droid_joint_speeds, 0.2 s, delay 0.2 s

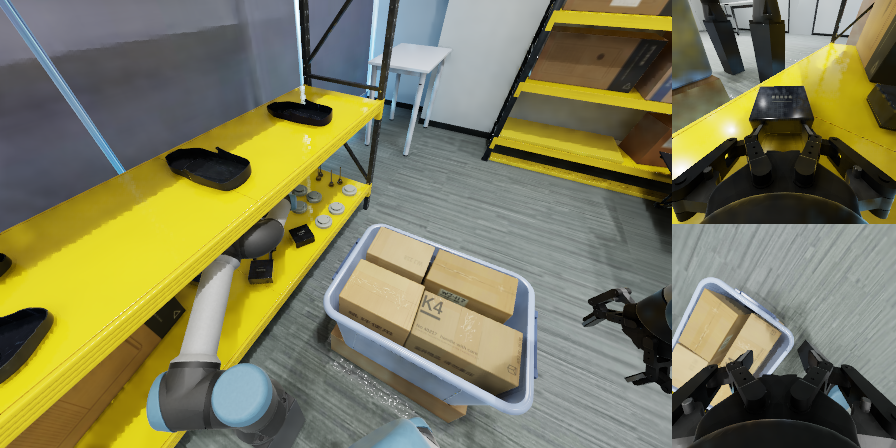R joints -216 -108 96 -78 -89 18, 363 -341 12, 1 1 -100, -81 -59 -1, 85. L joints -149 -11 33 -53 -93 178, 467 675 -508, -71 -49 -51, -57 82 0, 60. Camera -18 5 487, 62 34 -71, 49 -87 1

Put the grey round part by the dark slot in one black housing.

[0.00, 0.00, 0.00, 0.00, 0.00, 0.00, 0.00, -0.01, -0.08, 0.39, 0.06, 0.00, 0.01, 0.30]
